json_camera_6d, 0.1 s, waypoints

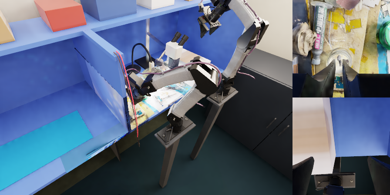R 394 -420 1012, -30 34 89, 81 -41 43, 87. L -79 28 907, -41 17 90, 79 -43 44, 11. Camera 713, 0 -72 -70
{"right": {"position": [0.394, -0.420, 1.012], "rotation": [-0.507, -0.849, 0.149, 0.807, -0.408, 0.427], "gripper": 0.087}, "left": {"position": [-0.079, 0.028, 0.907], "rotation": [-0.459, -0.887, -0.042, 0.790, -0.430, 0.437], "gripper": 0.011}}

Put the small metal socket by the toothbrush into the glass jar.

{"right": {"position": [0.394, -0.421, 1.012], "rotation": [-0.507, -0.849, 0.148, 0.807, -0.407, 0.427], "gripper": 0.087}, "left": {"position": [-0.081, 0.009, 0.892], "rotation": [-0.392, -0.915, -0.095, 0.794, -0.389, 0.468], "gripper": 0.010}}
